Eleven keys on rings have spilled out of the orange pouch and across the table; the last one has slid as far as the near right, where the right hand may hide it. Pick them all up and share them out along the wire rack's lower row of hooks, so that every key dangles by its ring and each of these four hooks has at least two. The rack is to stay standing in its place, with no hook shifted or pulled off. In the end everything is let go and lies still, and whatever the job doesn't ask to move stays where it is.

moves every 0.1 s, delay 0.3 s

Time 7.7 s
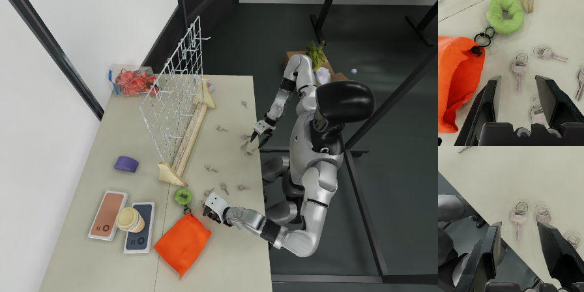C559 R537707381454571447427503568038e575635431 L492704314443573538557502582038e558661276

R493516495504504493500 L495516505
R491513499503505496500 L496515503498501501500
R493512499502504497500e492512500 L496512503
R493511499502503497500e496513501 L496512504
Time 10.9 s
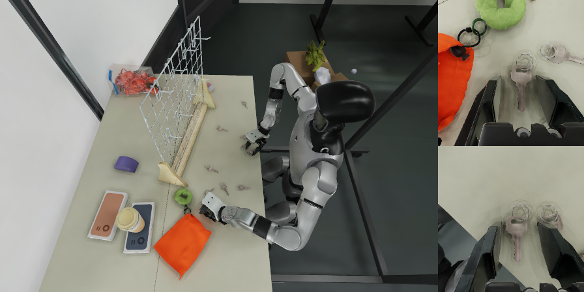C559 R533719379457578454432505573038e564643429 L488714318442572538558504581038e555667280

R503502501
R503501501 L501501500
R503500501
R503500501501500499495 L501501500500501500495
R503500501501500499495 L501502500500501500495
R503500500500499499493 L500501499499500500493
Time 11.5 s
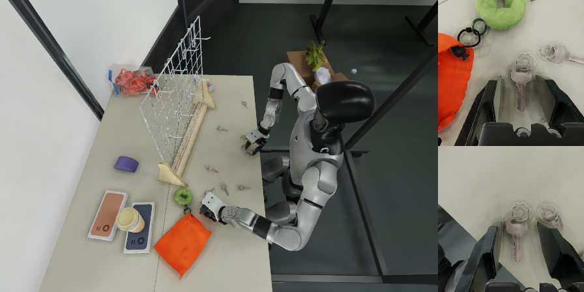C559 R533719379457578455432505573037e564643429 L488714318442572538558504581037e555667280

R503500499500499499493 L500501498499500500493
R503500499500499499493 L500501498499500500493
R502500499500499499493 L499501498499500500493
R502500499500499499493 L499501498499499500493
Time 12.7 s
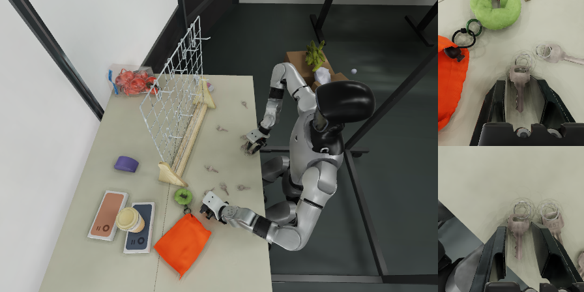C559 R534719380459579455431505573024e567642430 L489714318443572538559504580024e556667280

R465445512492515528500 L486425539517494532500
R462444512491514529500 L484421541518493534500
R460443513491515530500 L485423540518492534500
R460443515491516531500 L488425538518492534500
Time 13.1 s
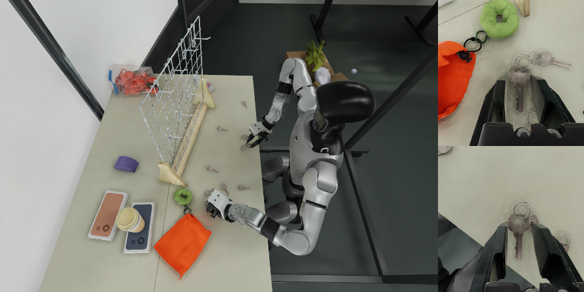C559 R528705384437567460443496582024e575639431 L490703322429559539553509585024e560668278

R462443515491516531500 L489426535517492534500
R462443518492517531500 L491426535516492535500
R462442519492517531500 L493428535515492534500
R463442519492517531500 L495429535515492534500
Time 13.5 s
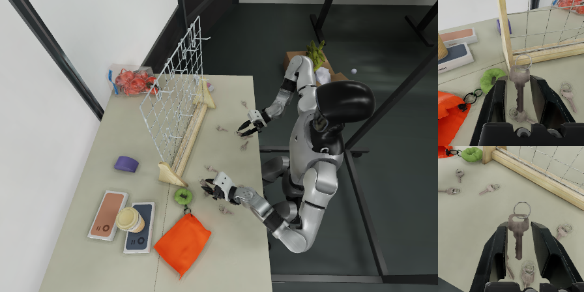C559 R514684391411535471466488593024e578637431 L486679336409517537539509592024e558675284

R463441520492517531500 L495436531514492530500
R463440521492517531500 L497443527512493527500
R466442520492515529500 L499456519509495521500
R469445520493514527500e481509495 L500466514507497516500
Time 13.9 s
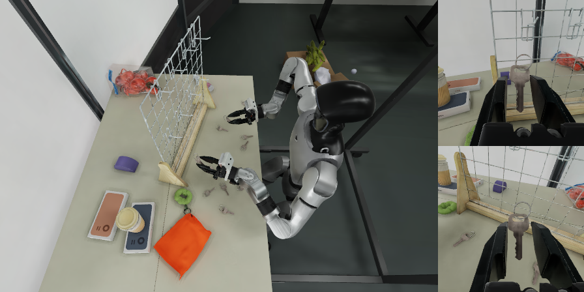C559 R503669397401507487486488598024e572639431 L484660347406483529528505596024e553681294

R477456516494511522500e487508496 L501478507504499510500
R483463513495509517500 L503484505503500507500
R491473507497505512500 L504488503502501505500
R496482504498503507500 L504488503503501504500
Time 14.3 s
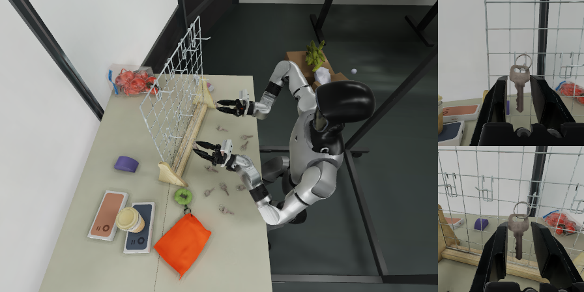C559 R493654403402480503504493600024e566642429 L483651352409465521521503598024e548683302

R498487502498501505500 L504488503503502504500
R499488501499500504500 L504488503502502503500
R499488501499500504500 L503490502502502503500
R499488501499500505500 L502494502
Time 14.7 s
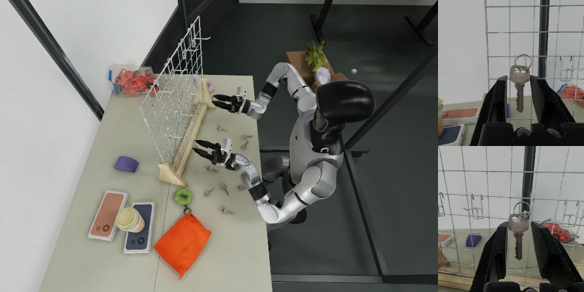C559 R491650405404474508509495599024e564643429 L483650352409463520521503598024e548682303

R499491501499500504500 L501497501
R500494501
R500497499
hold
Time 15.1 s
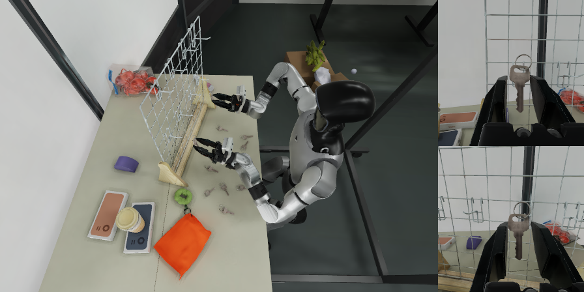C559 R491648405405471508509496600024e564643429 L484648352410461521522502598024e547682303

hold
hold
hold
R495504502 L495504502
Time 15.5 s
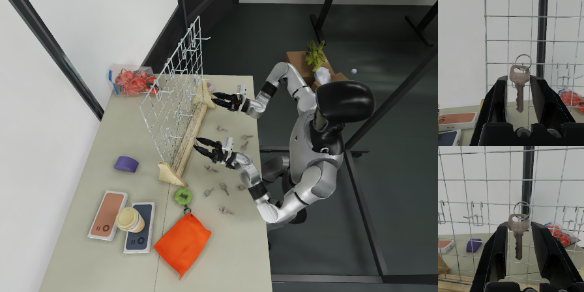C559 R491647405405470508509497600024e563643428 L484648352410461521522502598024e547682304

R491507503 L490508505500502500500
R492507504 L491507505
R492508505 L491507504
R492508506 L492506504
R491508505 L491506504
R493507506 L492505503
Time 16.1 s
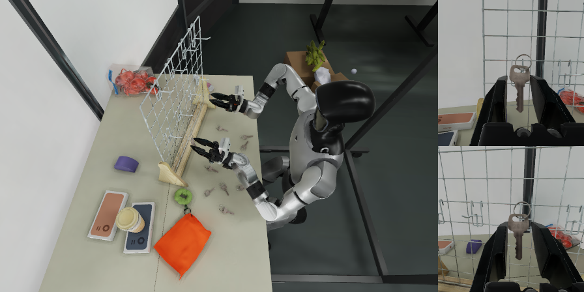C559 R489649406405469507508496600024e562644428 L481650353411461522523502597024e547682305

R493506505 L493504502
R493507505 L494504502
R493507504 L494504502
R495506504 L495503502
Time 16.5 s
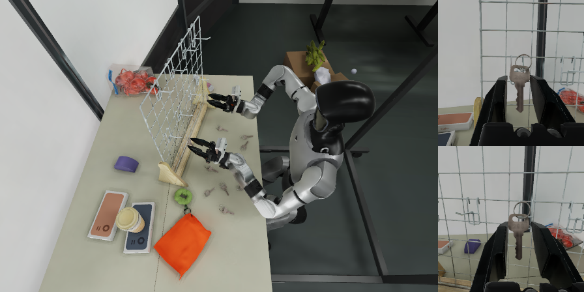C559 R486651407405469506508496600024e560646427 L478652354411461522523502597024e546682307

R497503503 L497501501
R499502503
R499502501
R500502501
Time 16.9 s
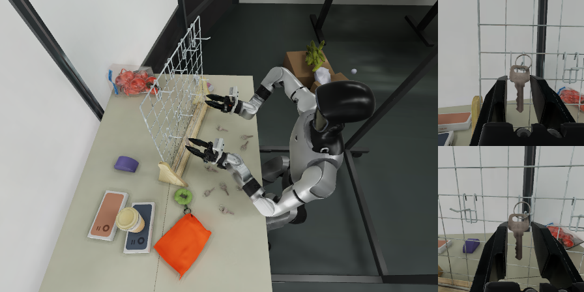C559 R484652407405469507508496600024e559647427 L476653354411461522523502597024e545682309

R500502501
R500502501
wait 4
R499501501 L499500501
R497502502 L497501501
R496503503 L496502502
R496503503 L496503501
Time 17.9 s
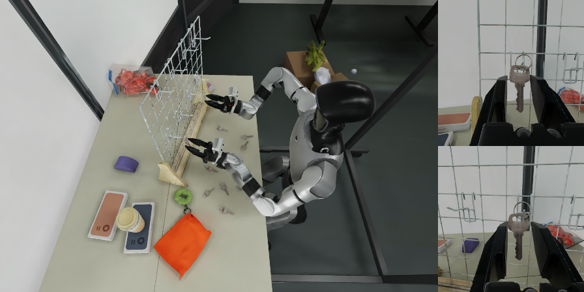C559 R484653408405470507509496600024e559647427 L476653355411461522523502597024e545682309

R497502503 L497502501
R497501502 L497502501
R497501501 L497502501
R496501501 L496502501
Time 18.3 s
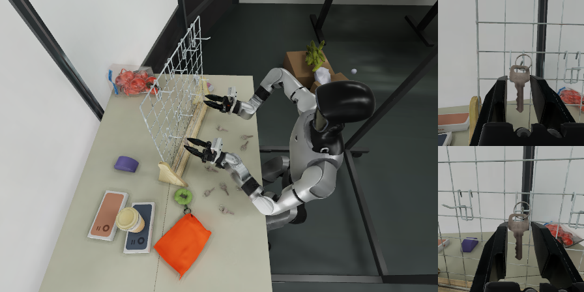C559 R483654409405470507509496600024e559648426 L475654355411461522523502597024e544681310

R496501501 L496502501
R496502501 L496502501
R495502501 L496502501
R495503502 L495503501
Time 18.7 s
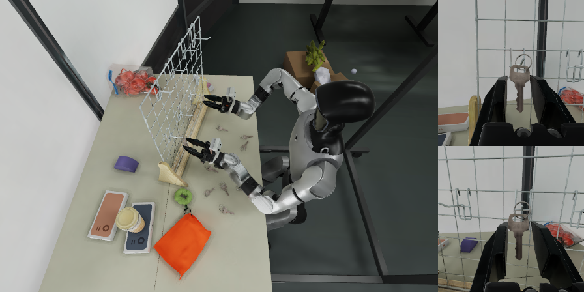C559 R482655409405470507509496600024e558649426 L473654355411461522523502597024e544681311

R494503502 L494503501
R494503502 L494504501
R493501502 L494502501
R493500503 L493501502
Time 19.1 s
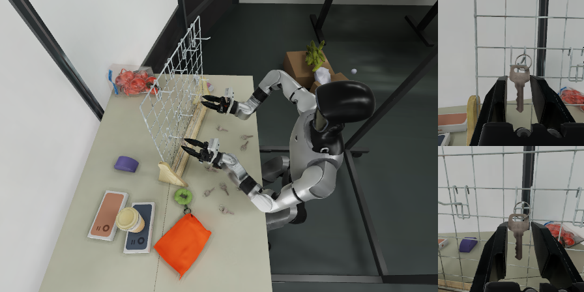C559 R480656409405470507508496600024e557650425 L471655355411461522523502597024e543681312

R493499503 L492500502
R492498503 L492501502
R492498503 L493501501
R495498502 L496501501
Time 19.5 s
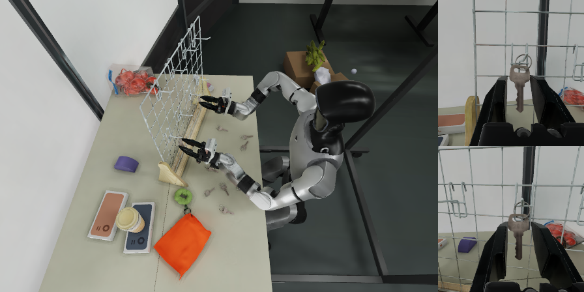C559 R478657410405470507508496600024e556651424 L469655356411461522523502597024e542680314

R498497501 L498501501
R499497500
R499498500
R499498500
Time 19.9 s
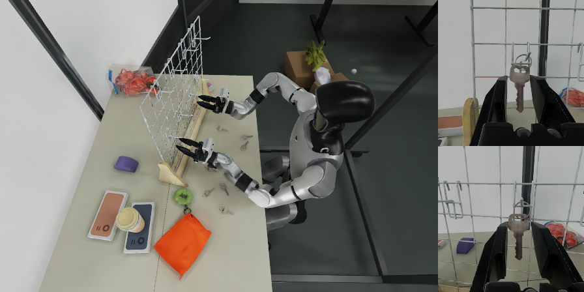C559 R476657410405471507509497600024e555651424 L467656356411461522523502597024e541679315

R500497500
R500498499
hold
hold
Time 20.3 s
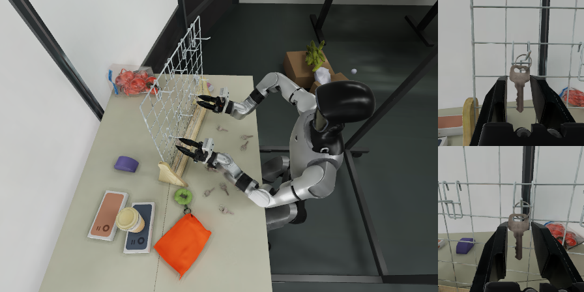C559 R476656410405470507509497600024e555651424 L467656356411461522523502597024e541679316

hold
R500500500500500500514 L500500500499500500514
R500500501500501500514 L500500500499500500514
R500500500500500500510 L500500500500500500510
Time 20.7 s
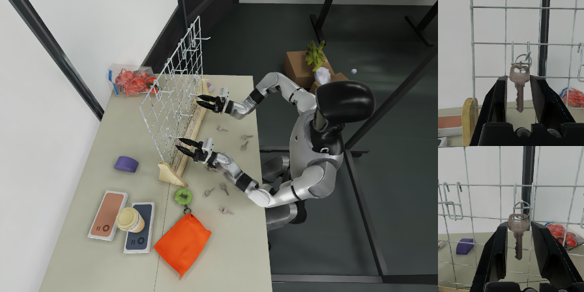C559 R476656410405470507509496600025e555651424 L467656356411461522523502597025e541679316

hold
hold
hold
hold
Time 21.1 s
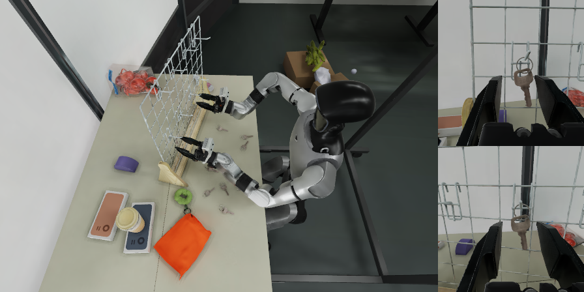C559 R476656410405470508509497600036e555651424 L467656356411461522523502597036e541679316

R509502498499501498500 L509501497499501497500
R518503496499501496500 L519503494498501494500
R531514492498501490500 L532512493495502487500
R538524489498501485500 L539520496493503481500
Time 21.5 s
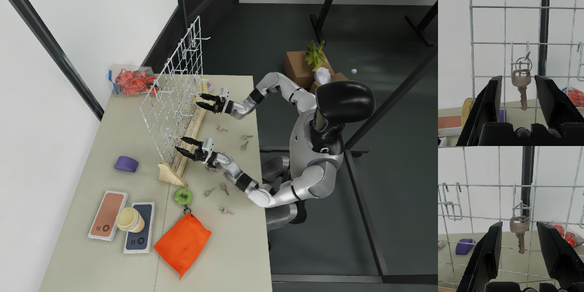C559 R476656411405471508510497599036e556650424 L468656356411461523524502597036e543680313

R536544493496501477500 L535533500491504476500
R530560498494502471500 L528543504490504472500
R525570504493504468500 L522551504489504469500
R524572506493505467500 L520554502488503468500
